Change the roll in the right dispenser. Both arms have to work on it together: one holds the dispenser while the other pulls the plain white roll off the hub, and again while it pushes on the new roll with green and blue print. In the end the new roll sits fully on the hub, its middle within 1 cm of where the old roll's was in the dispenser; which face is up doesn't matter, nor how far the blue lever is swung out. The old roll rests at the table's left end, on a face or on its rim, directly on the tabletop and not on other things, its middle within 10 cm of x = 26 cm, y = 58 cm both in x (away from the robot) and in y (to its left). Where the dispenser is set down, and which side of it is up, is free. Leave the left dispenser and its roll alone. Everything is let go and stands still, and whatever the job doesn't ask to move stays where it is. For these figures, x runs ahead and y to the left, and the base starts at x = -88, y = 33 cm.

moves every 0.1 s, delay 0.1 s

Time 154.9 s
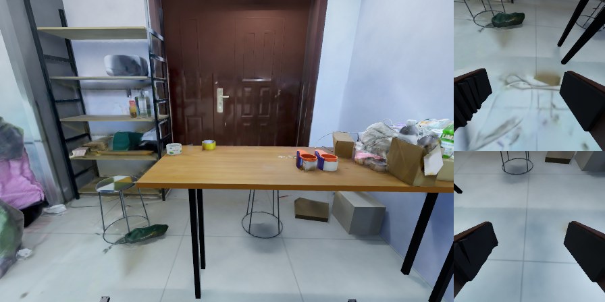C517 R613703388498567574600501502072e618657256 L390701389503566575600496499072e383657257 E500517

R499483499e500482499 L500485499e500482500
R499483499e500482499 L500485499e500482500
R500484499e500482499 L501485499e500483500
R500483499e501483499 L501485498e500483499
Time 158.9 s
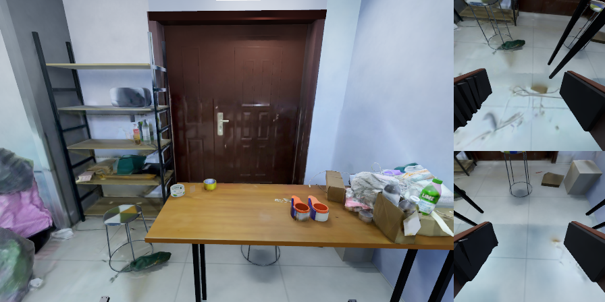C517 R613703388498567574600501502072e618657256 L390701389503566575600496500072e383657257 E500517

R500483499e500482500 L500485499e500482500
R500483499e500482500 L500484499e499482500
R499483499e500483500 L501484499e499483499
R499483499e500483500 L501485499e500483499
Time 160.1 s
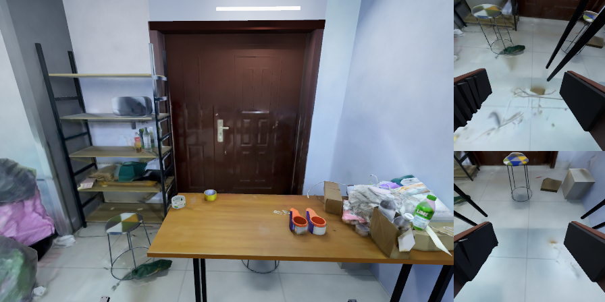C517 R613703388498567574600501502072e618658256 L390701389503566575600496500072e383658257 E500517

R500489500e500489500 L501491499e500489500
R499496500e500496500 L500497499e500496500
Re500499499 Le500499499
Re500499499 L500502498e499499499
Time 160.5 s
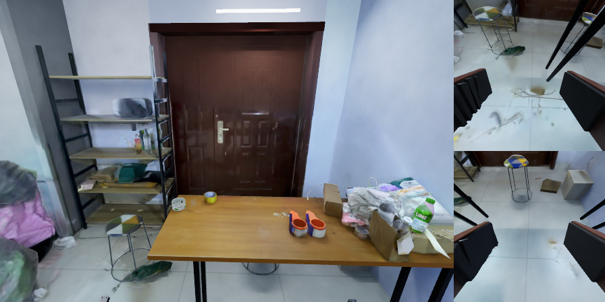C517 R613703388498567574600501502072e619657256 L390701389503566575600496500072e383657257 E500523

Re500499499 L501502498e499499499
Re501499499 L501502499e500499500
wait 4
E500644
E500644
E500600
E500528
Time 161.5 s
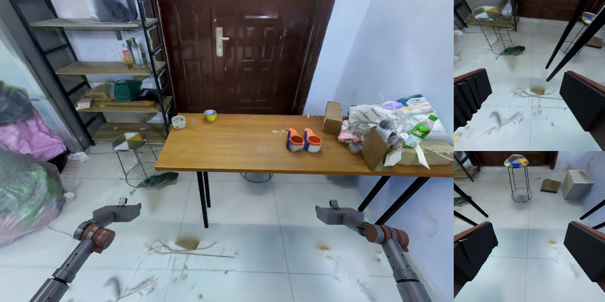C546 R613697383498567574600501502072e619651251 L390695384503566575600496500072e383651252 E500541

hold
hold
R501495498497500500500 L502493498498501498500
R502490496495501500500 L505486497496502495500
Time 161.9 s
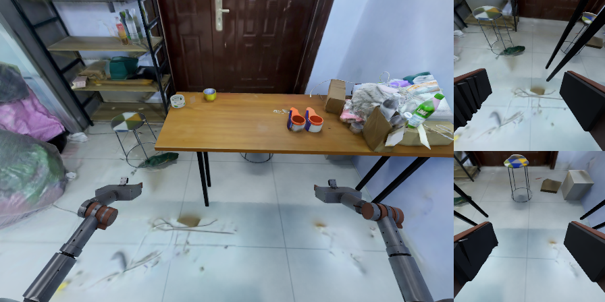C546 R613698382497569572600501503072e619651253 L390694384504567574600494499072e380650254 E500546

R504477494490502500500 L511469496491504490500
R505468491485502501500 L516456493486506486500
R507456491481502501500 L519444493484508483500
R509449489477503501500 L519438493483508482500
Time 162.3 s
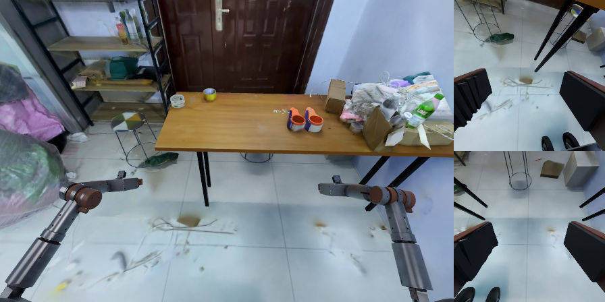C546 R615686376498585553600502500072e619649266 L398678379526578557596473494072e369646266 E500546

R510443492478504500500 L520434494483508481500
R508443492478503501500 L520435493482508481500
R508449493480503501500 L518440493483507482500
R507453494482503500500 L519440495485507482500e502476548
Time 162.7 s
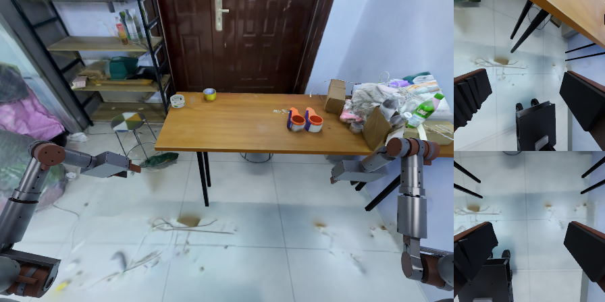C546 R619663370499598521600502494072e623640293 L407652375554579529583444495072e361637287 E500546

R506463494485502500500 L516452495487506486500e505480537
R504471496489502501500 L513461497490504489500
R502480499493501501500 L508474499494503492500
R502488499496500500500e510488511 L504485500497502496500
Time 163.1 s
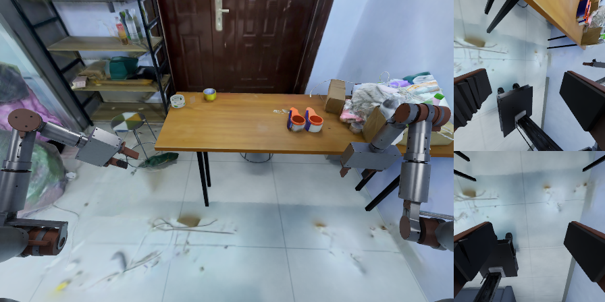C546 R620651368499600502600502491072e626630308 L413636373569571513571430500072e362630300 E500546

R501494500e509493504 L502492500
R501498500 L500498500
hold
hold
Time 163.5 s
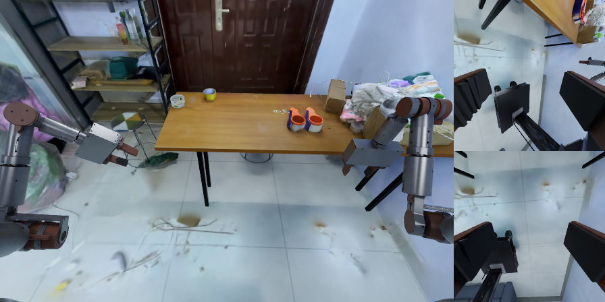C546 R621650368499600501600501491072e628627311 L413634373570570511571429500072e362628303 E500546

B505500500
B510500500
B515500500
B518500500
B519500500
B520500500
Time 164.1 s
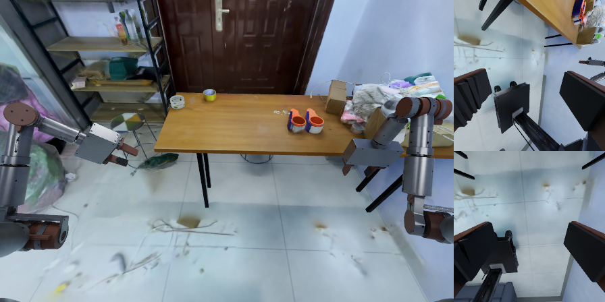C546 R621650368499600501600501491072e628627310 L413634373570570511571429500072e362628302 E500546

B520500500
B520500500
B520500500
B519500500
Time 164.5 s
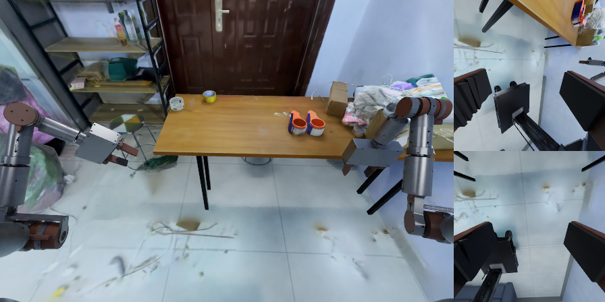C546 R621650368499600501600501491072e628627310 L413634373570570511571429500072e362628302 E500546

B519500500
B519500500
B519500500
B520500500
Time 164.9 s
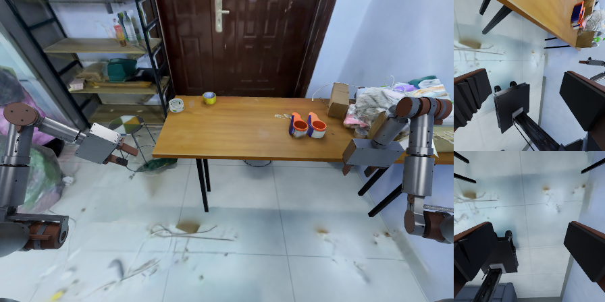C546 R621650368499600501600501491072e628627310 L413634373570570511571429500072e362628302 E500546

B520500500
B520500500
B520500500
B519500500
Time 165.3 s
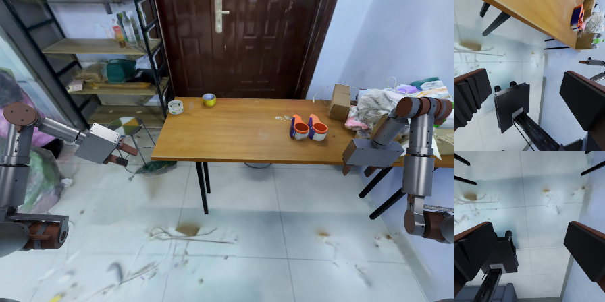C546 R621650368499600501600501491072e628627310 L413634373570570511571429500072e362628302 E500546

B519500500
B519500500
B519500500
B519500500
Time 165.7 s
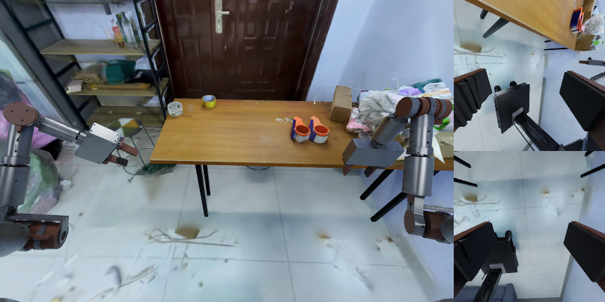C546 R621650368499600501600501491072e628627310 L413634373570570511571429500072e362628302 E500546

B520500500
B520500500
B520500500
B520500500
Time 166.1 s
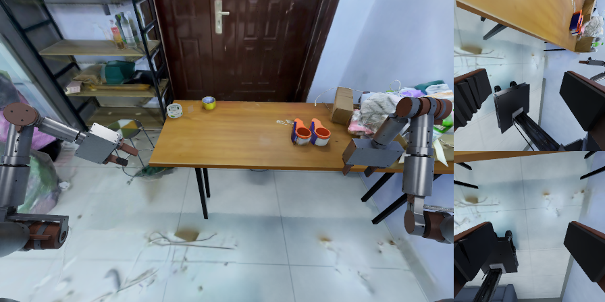C546 R621650368499600501600501491072e628627310 L413634373570570511571429500072e362628302 E500546

B519500500
B519500500
B519500500
B519500500
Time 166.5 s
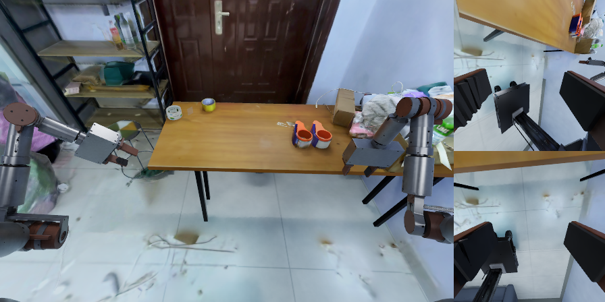C546 R621650368499600501600501491072e628627310 L413634373570570511571429500072e362628302 E500546

B519500500
B520500500
B520500500
B520500500
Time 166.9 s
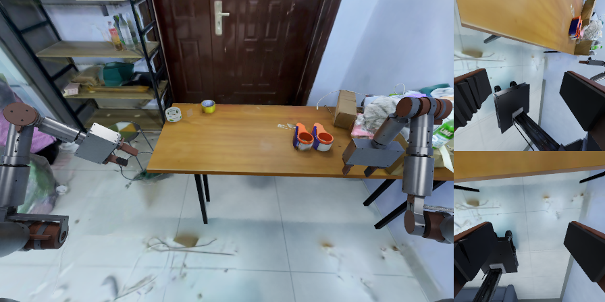C546 R621650368499600501600501491072e628627310 L413634373570570511571429500072e362628302 E500546

B520500500
B519500500
B519500500
B519500500
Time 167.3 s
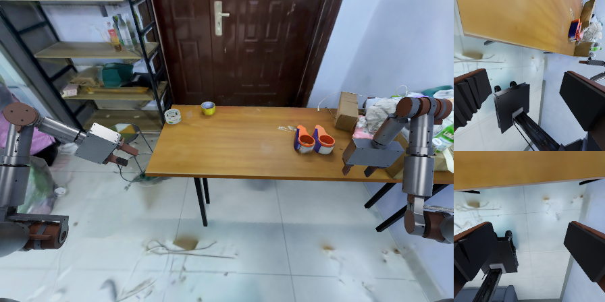C546 R621650368499600501600501491072e628627310 L413634373570570511571429500072e362628302 E500546

B519500500
B519500500
B520500500
B520500500
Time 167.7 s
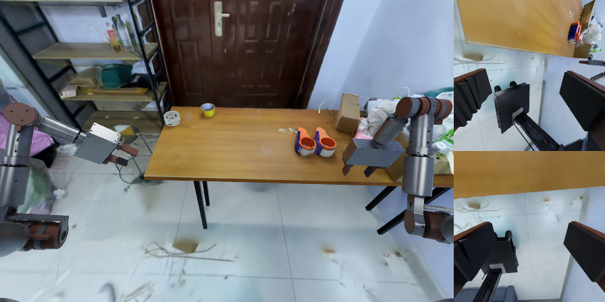C546 R621650368499600501600501491072e628627310 L413634373570570511571429500072e362628302 E500546

B520500500
B519500500
B519500500
B519500500
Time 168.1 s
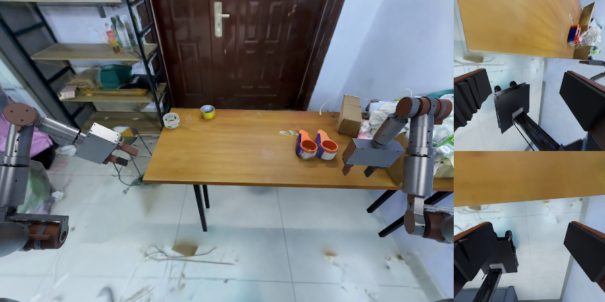C546 R621650368499600501600501491072e628627310 L413634373570570511571429500072e362628302 E500546

B519500500
B520500500
B520500500
B520500500
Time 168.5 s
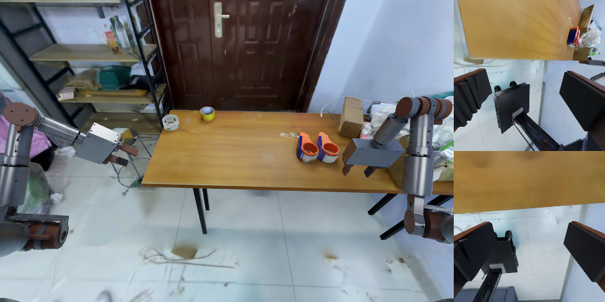C546 R621650368499600501600501491072e628627310 L413634373570570511571429500072e362628302 E500546

B519500500
B519500500
B519500500
B519500500
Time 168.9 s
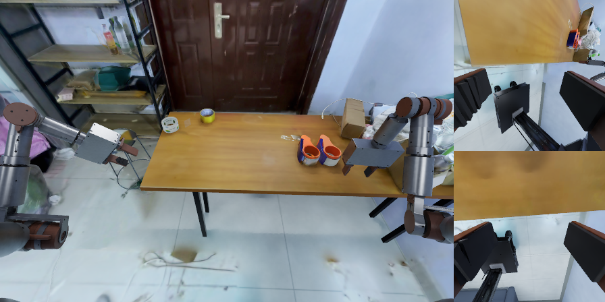C546 R621650368499600501600501491072e628627310 L413634373570570511571429500072e362628302 E500546

B520500500
B520500500
B520500500
B519500500
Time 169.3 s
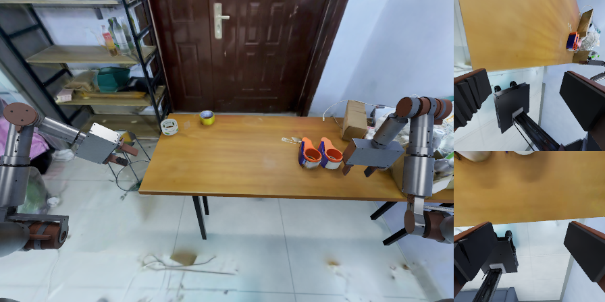C546 R621650368499600501600501491072e628627310 L413634373570570511571429500072e362628302 E500546

B519500500
B519500500
B519500500
B520500500
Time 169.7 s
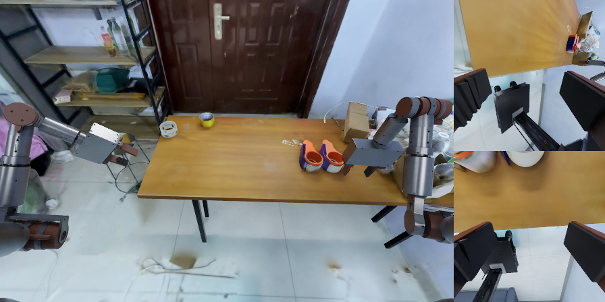C546 R621650368499600501600501491072e628627310 L413634373570570511571429500072e362628302 E500546

B520500500
B520500500
B520500500
B519500500
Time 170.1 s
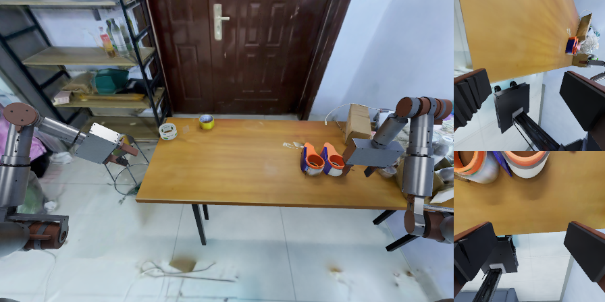C546 R621650368499600501600501491072e628627310 L413634373570570511571429500072e362628302 E500546

B519500500
B519500500
B519500500
B520500500
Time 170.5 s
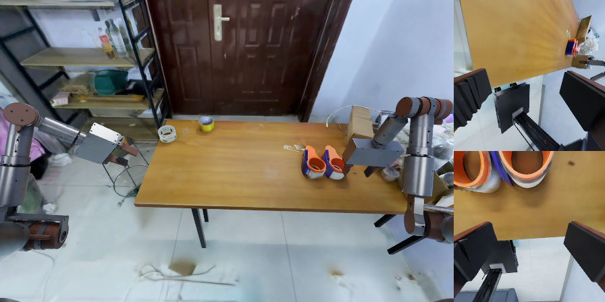C546 R621650368499600501600501491072e628627310 L413634373570570511571429500072e362628302 E500546

B520500500
B520500500
B519500500
B519500500
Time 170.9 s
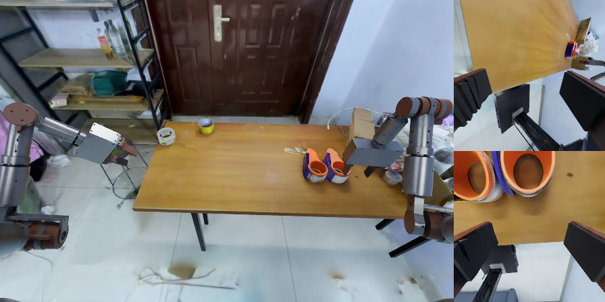C546 R621650368499600501600501491072e628627310 L413634373570570511571429500072e362628302 E500546

B519500500
B519500500
B520500500
B520500500
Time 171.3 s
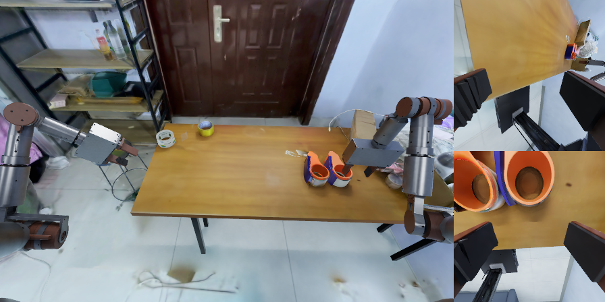C546 R621650368499600501600501491072e628627310 L413634373570570511571429500072e362628302 E500546

B520500500
B519500500
B519500500
B519500500
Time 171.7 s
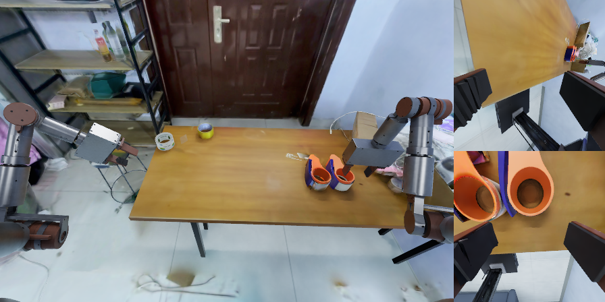C546 R621650368499600501600501491072e628627310 L413634373570570511571429500072e362628302 E500546

B519500500
B520500500
B520500500
B520500500
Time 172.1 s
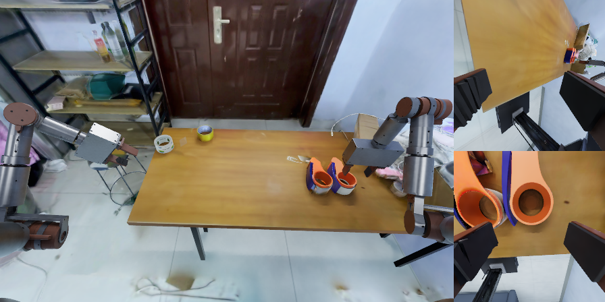C546 R621650368499600501600501491072e628627310 L413634373570570511571429500072e362628302 E500546

B519500500
B519500500
B519500500
B519500500
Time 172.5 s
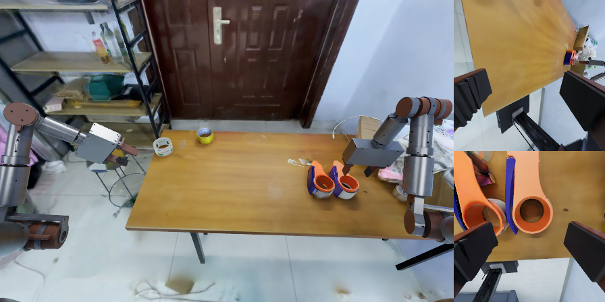C546 R621650368499600501600501491072e628627310 L413634373570570511571429500072e362628302 E500546

B520500500
B520500500
B520500500
B520500500
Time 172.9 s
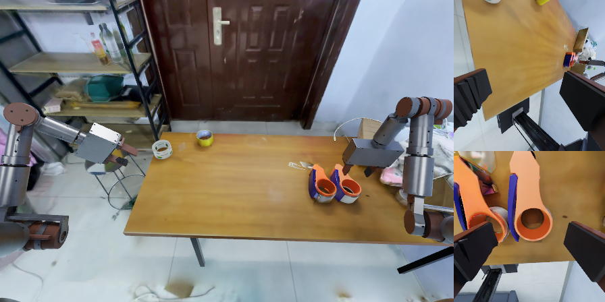C546 R621650368499600501600501491072e628627310 L413634373570570511571429500072e362628302 E500546

B519500500
B519500500
B519500500
B519500500
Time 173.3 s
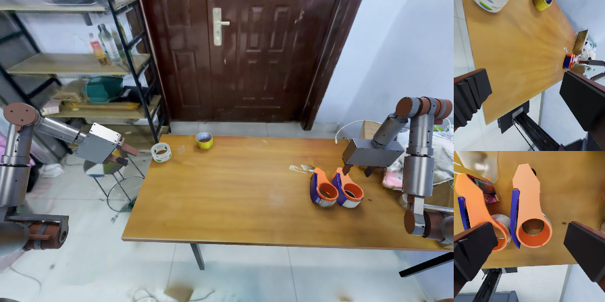C546 R621650368499600501600501491072e628627310 L413634373570570511571429500072e362628302 E500546

B519500500
B520500500
B520500500
B520500500
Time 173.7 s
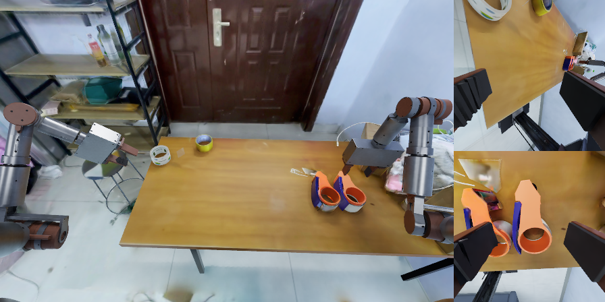C546 R621650368499600501600501491072e628627310 L413634373570570511571429500072e362628302 E500546

B520500500
B519500500
B519500500
B514500500
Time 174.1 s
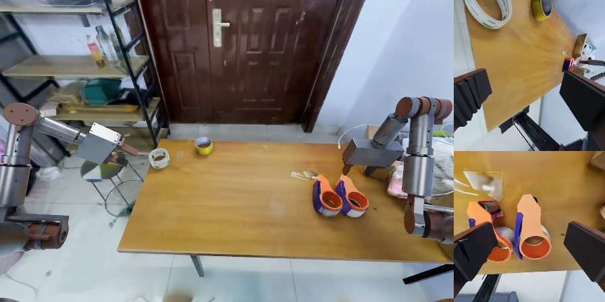C546 R621650368499600501600501491072e628627310 L413634373570570511571429500072e362628302 E500546

B509500500
B505500500
hold
hold
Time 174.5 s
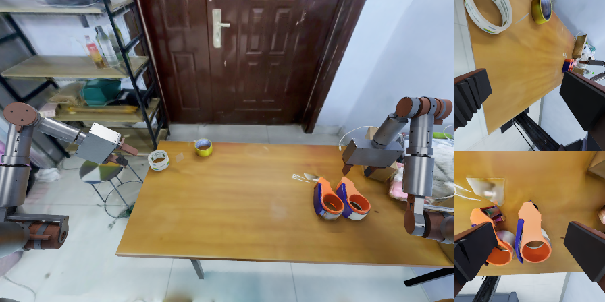C546 R621650368499600501600501491072e628628310 L413634373570570511571429500072e362628302 E500546

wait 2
R500506502
R500512504500499500500
R500524506499497500500
R500533508499497500500
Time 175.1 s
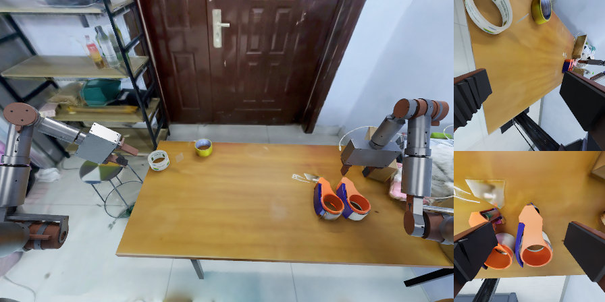C546 R621653369499600501600501492072e628628309 L413634373570570511571429500072e362628302 E500546

R500532504
R500529500e504507488
R500527499e505506488
R500526498
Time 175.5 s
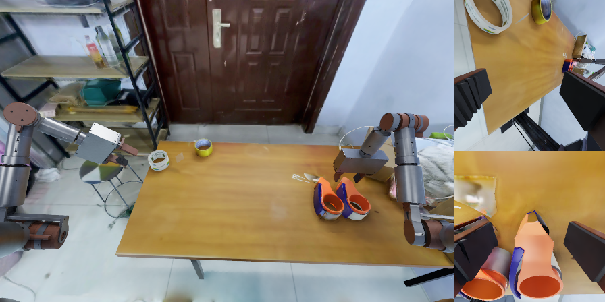C546 R620667371499600501600501494072e628632305 L413634373570570511571429500072e362628302 E500546

R500519498
R500512498
R500506499
hold
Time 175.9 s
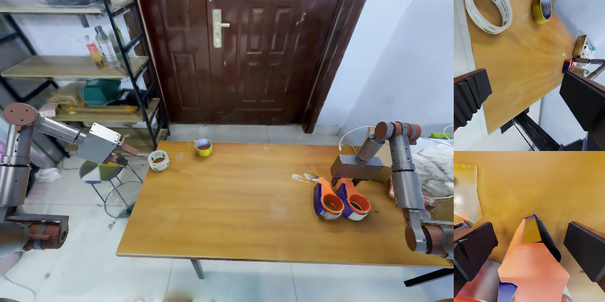C546 R621674371499600500600501494072e628633302 L413634373570570511571429500072e362628302 E500546

hold
hold
R500500500500500500460
R500500500500500500460
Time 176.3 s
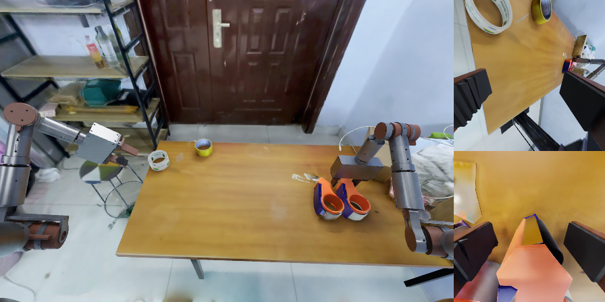C546 R621674371499600500600501494051e628634302 L413634373570570511571429500072e362628302 E500546

R500499500500500500460
R500499500500500500460
R500500500500500500460
R500500500500500500460
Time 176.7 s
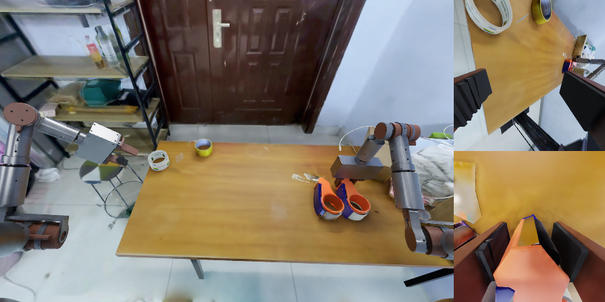C546 R621674371499600500600501494043e628634302 L413634373570570511571429500072e362628302 E500546

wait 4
R500492500
R500484501
R500466501
R500450501
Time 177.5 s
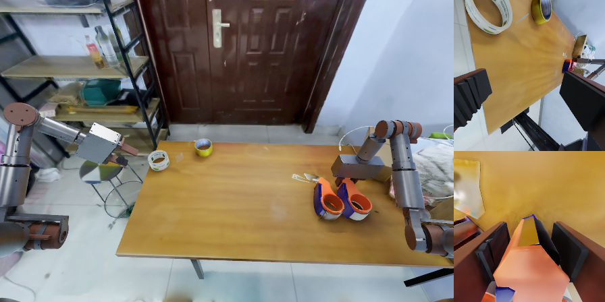C546 R620667370499600499600501495043e628631305 L413634373570570511571429500072e362628302 E500546

R489443502502495503490
R477441502503490507490
R459457501505482512490
R442473499506476516490e491494508
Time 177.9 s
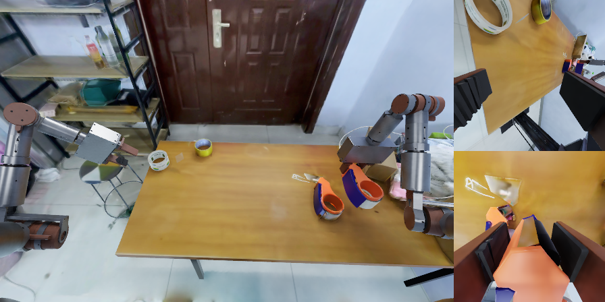C546 R610644371488599503599511511043e627625313 L413634373570570511571429500072e362628302 E500546

R437479496506475517490e491497505
R438479495507474517490
R441479492509474518490 L506499499499500498500
R443478490510475518490 L511499498499500497500
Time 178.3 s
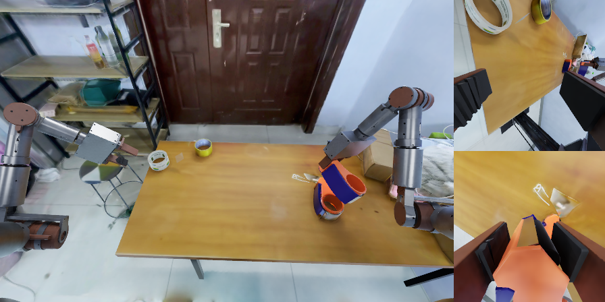C546 R583636367461592502580532551043e621625314 L414634373571570511570429500072e363629302 E500546

R446478488512476517490e496504496 L523498495500501494500
R449477487514477517490e502505494 L534497493500501491500
R453479483515478517490 L545498490499501489500
R455480482516479517490 L552498489499502487500
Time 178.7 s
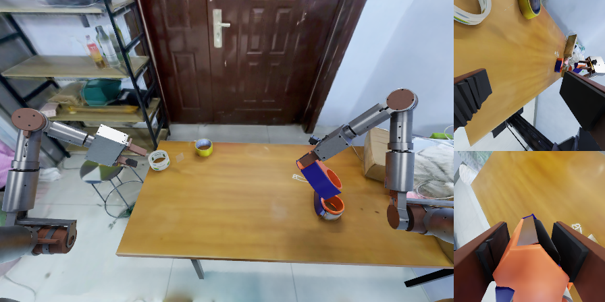C546 R561626362437578502547535581043e617628312 L427633370579560510560420500072e371633299 E500546

R459483482518480517490 L554497488499502486500
R462485481519482518490e494516479 L555496488499502486500
R465488480520484517490e495519474 L554497488499502486500
R467491479522485517490 L555497487499502485500
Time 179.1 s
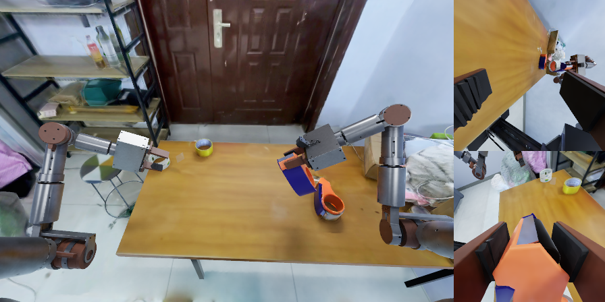C546 R545619356420560503517518597043e612634305 L448632366589544508544410500072e384639294 E500546

R468495480522486517490 L555497487499502486500
R469499480522488517490 L555497488499502486500
R469502480524490517490 L555496488499502485500
R469505479524491518490 L555497487498502486500
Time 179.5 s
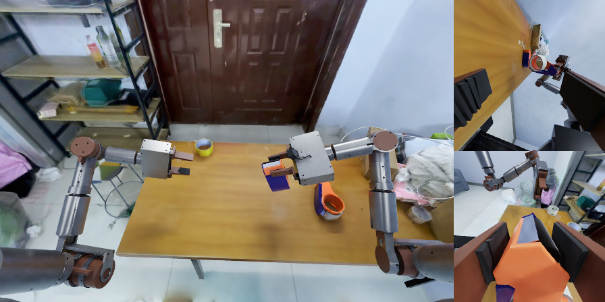C546 R529617347406533503495477597043e606644287 L474630361598521505521402499072e400643287 E500546

R472509481523493517490 L549497488498502488500e514503488
R472511482523495516490 L544497490499502489500e504503492
R478510485519496513490 L535499491500502492500
R482508488514497511490 L528499492499501493500
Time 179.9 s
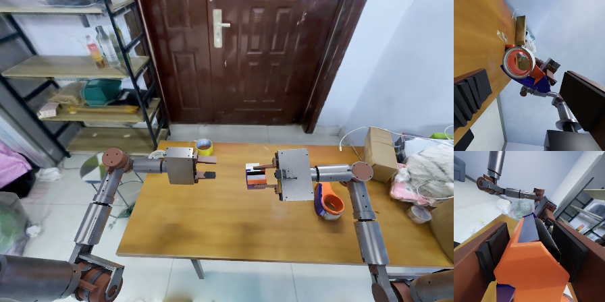C546 R518621340400509501496443582043e599649271 L493629357600505502505400500072e406644282 E500546

R488505493509498507490 L518499496499501495500e493501500
R493503495505498504490 L510499497500501497500e482502505
R497501498503499502490 L505502497
hold
